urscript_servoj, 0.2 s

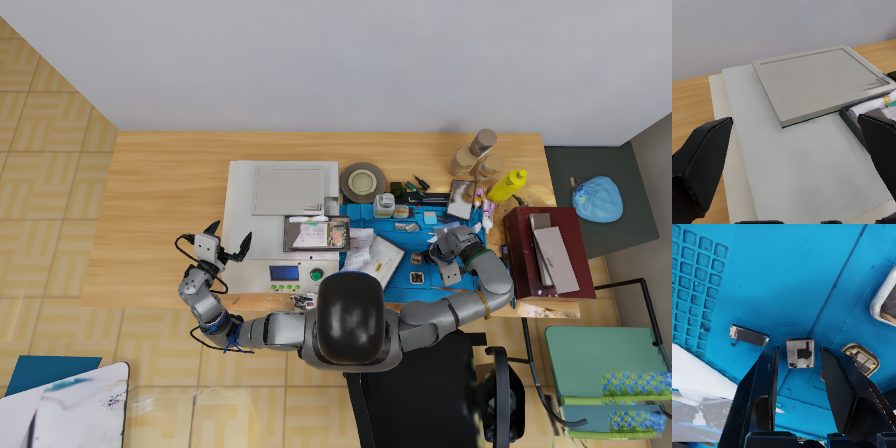R joints -59 -80 67 -3 -78 -67 10, 202 -259 16, -1 0 -100, -33 95 0, 27. L joints -2 54 70 -37 -32 83 -63, 233 278 228, 89 -35 -28, -36 -93 3, 82. Camera -11 41 1025, 31 -1 -95, -1 -100 1
servoj([-1.0269, -1.3996, 1.1746, -0.0536, -1.3582, -1.1660, 0.1751]) # right
rq_move(169) # right
servoj([-0.0301, 0.9340, 1.2290, -0.6532, -0.5618, 1.4482, -1.1064]) # left
rq_move(0) # left

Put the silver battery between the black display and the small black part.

servoj([-1.0379, -1.4073, 1.1673, -0.0524, -1.3481, -1.1827, 0.1738]) # right
rq_move(170) # right
